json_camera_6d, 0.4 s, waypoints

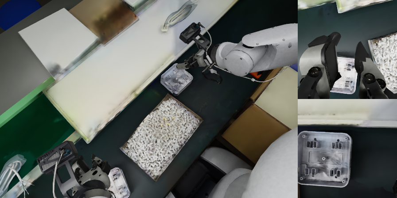R 148 -166 729, -51 -18 84, 69 -67 27, 120. L -155 164 493, -34 -25 91, 83 -53 17, 15. Camera 767, 0 -35 -94
{"right": {"position": [0.148, -0.166, 0.729], "rotation": [-0.517, -0.718, -0.466, 0.688, -0.672, 0.272], "gripper": 0.120}, "left": {"position": [-0.155, 0.164, 0.493], "rotation": [-0.434, -0.812, -0.390, 0.834, -0.526, 0.166], "gripper": 0.015}}

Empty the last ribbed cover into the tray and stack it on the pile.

{"right": {"position": [0.146, -0.192, 0.674], "rotation": [-0.571, -0.719, -0.397, 0.667, -0.688, 0.287], "gripper": 0.121}, "left": {"position": [-0.129, 0.205, 0.528], "rotation": [-0.391, -0.813, -0.431, 0.855, -0.495, 0.158], "gripper": 0.015}}
